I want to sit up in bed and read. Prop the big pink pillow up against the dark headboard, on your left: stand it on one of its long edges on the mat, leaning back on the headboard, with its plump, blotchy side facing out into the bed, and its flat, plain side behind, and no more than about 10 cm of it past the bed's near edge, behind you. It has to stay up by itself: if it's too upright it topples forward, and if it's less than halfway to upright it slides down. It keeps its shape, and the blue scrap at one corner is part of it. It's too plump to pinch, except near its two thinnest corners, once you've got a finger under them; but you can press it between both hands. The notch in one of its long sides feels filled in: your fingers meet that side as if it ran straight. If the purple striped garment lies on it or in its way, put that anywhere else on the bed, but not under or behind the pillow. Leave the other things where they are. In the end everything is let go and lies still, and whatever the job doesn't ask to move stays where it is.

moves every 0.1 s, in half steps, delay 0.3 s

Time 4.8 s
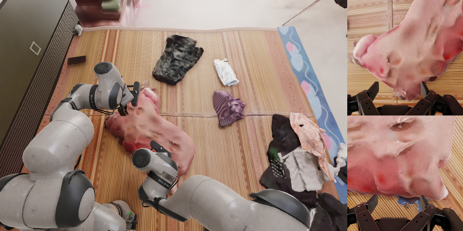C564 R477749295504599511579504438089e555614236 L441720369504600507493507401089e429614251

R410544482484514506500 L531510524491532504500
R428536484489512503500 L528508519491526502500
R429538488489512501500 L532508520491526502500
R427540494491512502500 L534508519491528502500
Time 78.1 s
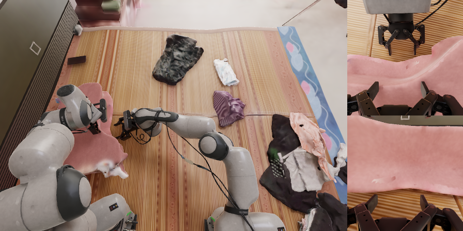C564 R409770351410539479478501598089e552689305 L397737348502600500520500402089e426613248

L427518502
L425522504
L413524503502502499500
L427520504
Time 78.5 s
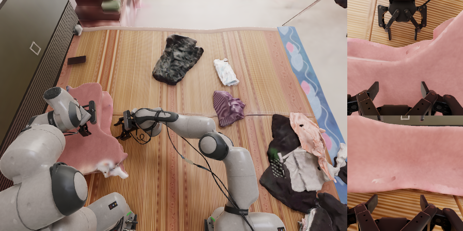C564 R409770351410539479478501598089e552689305 L384738345501600500523499403089e424613249

L423520503
L421520503500502500500
L409522502
L425518504
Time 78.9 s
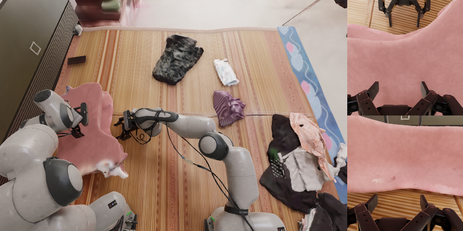C564 R409770351410539479478501598089e552689305 L373741343501600500524500403089e420614251

L421522503500502500500
L417522504
L407524501502502500500
L425520504
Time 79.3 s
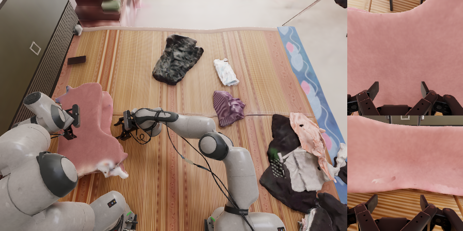C564 R409770351410539479478501598089e552689305 L361743342501600499525499403089e415616255

L421522503
L417524502500502500500
L405524501
L421522503
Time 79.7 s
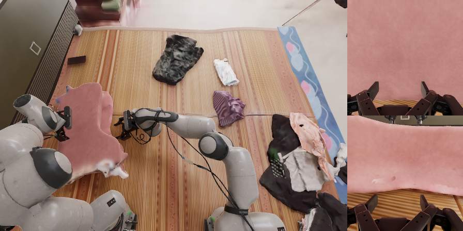C564 R409770351410539479478501598089e552689305 L351746340501600500526499403089e411617258

L418524500500502500500
L415524501
L405526499500500500500
L421522501
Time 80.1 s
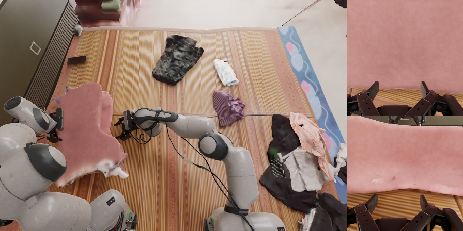C564 R409770351410539479478501598089e551689305 L338749339501600500527499404089e405620261

L419524500
L416524499
L408524498500502500500
L424520498
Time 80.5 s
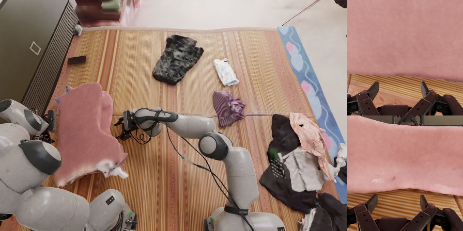C564 R409770351410539479478501598089e551689305 L327751337500600500529500404089e399623264

L444546500
L464568505
L473584508
L481598510
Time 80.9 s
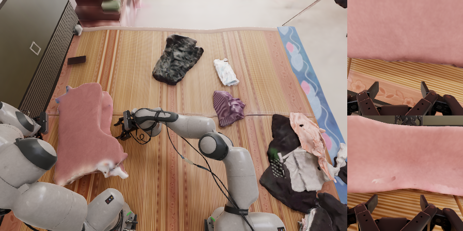C564 R409770351410539479478501597089e551689305 L317754336499600500529500404089e394627266

L487602511
L489588510
L507564514
L524540520
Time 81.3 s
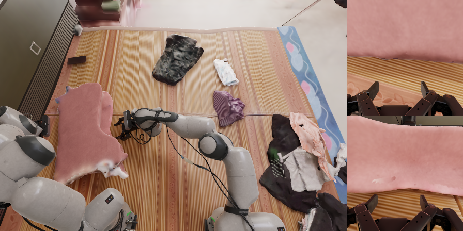C564 R409770351410539479478501597089e551689305 L314765335500600499529499404089e389632270

R502500499500502500500 L539520534502506500500
R507500498500504500500 L553510542502510500500
R514500493500508500500 L556506549502514500500
R521500489500514500500 L558506549500518500500
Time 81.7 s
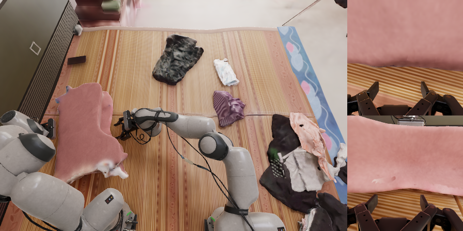C564 R409770351410539479478501597089e552689305 L316775336500600499528499404089e386636273

R525498482501518502500 L564506551499522498500
R529494476500522502500 L566508556499524498500
R532490473500522502500e553488509 L567510554499524496500
R532486473500520502500e553492509 L568512550497524495500
